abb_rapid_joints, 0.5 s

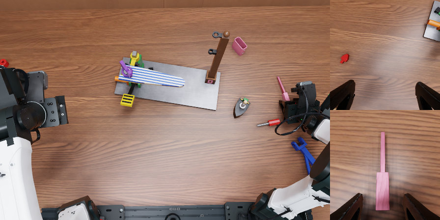R joints -35 104 42 7 -30 -34, 355 -401 17, 69 11 -72, 15 -99 -1, 49. L joints 18 69 72 -65 5 11, 270 322 233, 45 5 -89, 10 -99 0, 69. Camera 27 32 912, 33 -1 -95, -2 -100 0
T_ROB_R: MoveAbsJ [-34.6,103.7,41.7,6.6,-29.5,-33.8], vmax, fine, tool0;
T_ROB_R: g_MoveTo 48.6;
T_ROB_L: MoveAbsJ [17.7,69.4,71.7,-65.5,5.0,10.8], vmax, fine, tool0;
T_ROB_L: g_MoveTo 69.4;

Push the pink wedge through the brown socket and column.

T_ROB_R: MoveAbsJ [-34.5,103.7,41.7,6.6,-29.3,-33.7], vmax, fine, tool0;
T_ROB_R: g_MoveTo 4.8;
T_ROB_L: g_MoveTo 70.0;
